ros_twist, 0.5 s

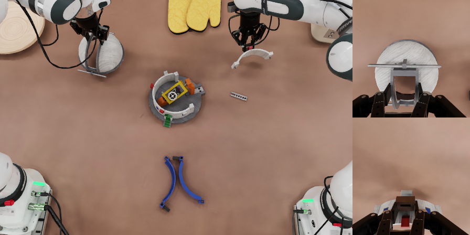R 597 -275 84, -34 -15 -93, 37 -93 1, 34. L 541 324 162, 4 3 -100, -19 -98 -3, 51. Camera -143 -27 1090, 38 3 -92, 6 -100 0

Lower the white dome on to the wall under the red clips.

right_twist: {linear: {x: 0.000, y: -0.002, z: -0.003}, angular: {x: 0.00, y: 0.00, z: 0.00}}
right_gripper: {position: 0.000}
left_twist: {linear: {x: 0.000, y: -0.001, z: -0.002}, angular: {x: 0.01, y: -0.01, z: 0.00}}
left_gripper: {position: 0.010}
